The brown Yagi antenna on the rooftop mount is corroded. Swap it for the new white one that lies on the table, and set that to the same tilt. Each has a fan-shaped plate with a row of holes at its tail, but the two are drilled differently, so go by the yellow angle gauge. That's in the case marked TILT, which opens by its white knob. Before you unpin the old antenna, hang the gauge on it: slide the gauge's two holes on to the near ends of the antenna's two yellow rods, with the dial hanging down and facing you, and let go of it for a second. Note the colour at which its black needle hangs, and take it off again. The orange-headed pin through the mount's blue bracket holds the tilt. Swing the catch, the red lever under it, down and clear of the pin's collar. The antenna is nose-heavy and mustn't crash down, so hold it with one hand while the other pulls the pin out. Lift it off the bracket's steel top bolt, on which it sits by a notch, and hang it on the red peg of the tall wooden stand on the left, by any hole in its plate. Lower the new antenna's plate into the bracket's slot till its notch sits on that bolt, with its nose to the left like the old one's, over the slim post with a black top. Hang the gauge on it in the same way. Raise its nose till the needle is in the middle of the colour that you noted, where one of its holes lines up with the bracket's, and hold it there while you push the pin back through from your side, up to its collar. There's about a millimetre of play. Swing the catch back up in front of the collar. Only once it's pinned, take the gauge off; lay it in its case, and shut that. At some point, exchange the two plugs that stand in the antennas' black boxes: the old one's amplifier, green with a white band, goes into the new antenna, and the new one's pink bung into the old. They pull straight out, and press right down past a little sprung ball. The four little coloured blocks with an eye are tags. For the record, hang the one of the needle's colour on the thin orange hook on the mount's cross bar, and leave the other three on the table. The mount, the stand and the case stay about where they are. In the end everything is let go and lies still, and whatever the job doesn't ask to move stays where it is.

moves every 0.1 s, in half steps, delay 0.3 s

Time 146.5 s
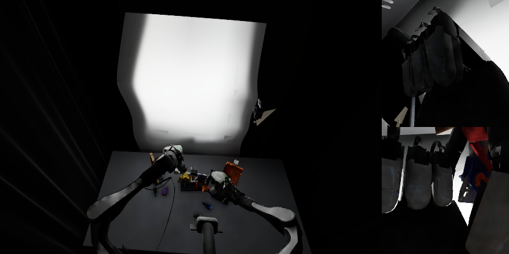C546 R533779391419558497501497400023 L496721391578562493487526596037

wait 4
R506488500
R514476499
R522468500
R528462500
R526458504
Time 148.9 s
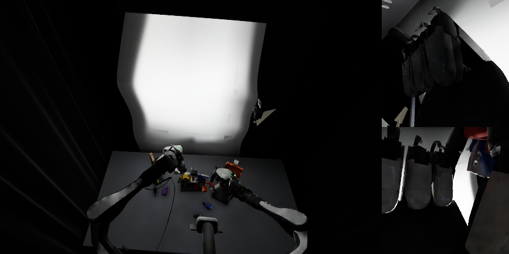C546 R539769390419559496502496400023 L496721391578562493487526596037

R498496502
hold
hold
hold
hold
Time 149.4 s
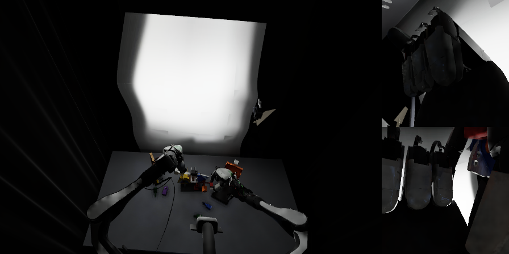C546 R539769390419559496502496400023 L496721391578562493487526596037

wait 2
R500498502500500500521
R500498502500500500521
R498500502500500500515
R502510494498498498510
R503516488496496496507
R505516490496496494506
R503512492496498496505
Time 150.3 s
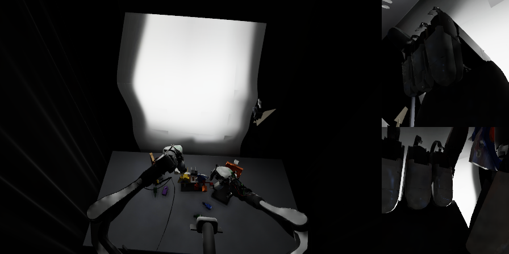C546 R538766392417556499500498400032 L496721391578562493487526596037

R502508494498500498505
R518492497500500500505
R534476500500498500505
R540464497489508511500
R540458493475518522500
